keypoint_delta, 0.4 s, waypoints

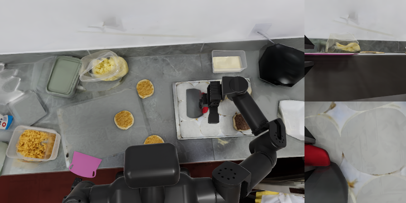R 275 1228 364, 0 100 0, -100 0 3, 35. L -366 1244 -11, 28 0 96, 0 100 0, 20. Camera 1245, -1 95 30, 100 1 0

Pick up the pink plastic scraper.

R500500500466500501534500499 L509500528499491499499507499
